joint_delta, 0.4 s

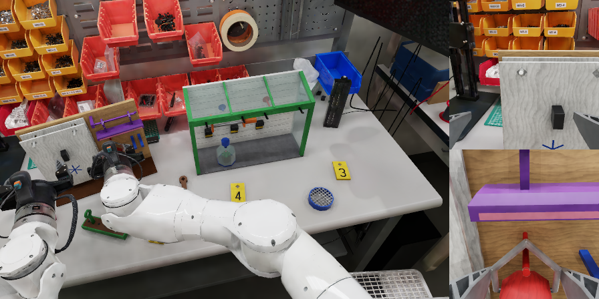R joints -11 -113 -6 -45 96 2 -49, 637 305 121, 90 32 -29, 33 -94 -2, 54. L joints 106 -43 -114 -132 -65 32 42, 505 438 211, 93 33 -16, 33 -94 0, 82. Camera -8 10 774, 69 -3 -73, -8 -100 -3

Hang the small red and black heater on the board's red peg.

R498497498506500500503459 L500500500500500500500501
